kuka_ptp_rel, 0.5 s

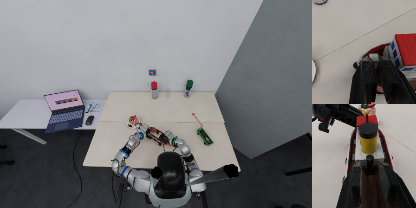R joints -33 -12 12 -26 8 66 35, 318 25 115, 50 76 -41, 82 -57 -5, 23. L joints -49 64 -39 -5 -70 32 -2, 384 127 114, 71 -49 -51, -57 -82 -1, 11. Camera -72 47 1008, 63 2 -78, 0 -100 -3

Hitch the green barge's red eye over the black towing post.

R: PTP_REL {A1 -0.99, A2 -8.47, A3 -8.94, A4 -9.88, A5 4.74, A6 14.10, A7 7.43}
R: GRIP(23.7)
L: GRIP(0.0)
